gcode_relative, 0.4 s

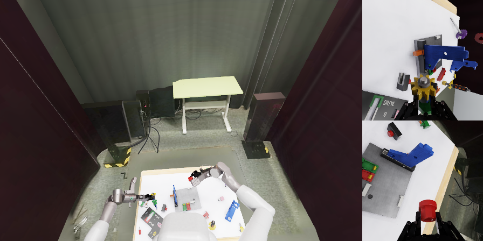R 497 -88 207, 20 59 -78, 78 39 49, 25. L 392 217 148, 15 -79 -60, 3 -60 80, 20. Camera -55 -9 1386, 71 -2 -71, -6 -100 -3

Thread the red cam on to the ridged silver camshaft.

T1 G91 G1 X-6.2 Y11.8 Z30.1 A9.6 B4.9 C-3.8 S0.0
T2 G91 G1 X31.4 Y-50.6 Z57.2 A-8.1 B-0.5 C27.7 S0.0
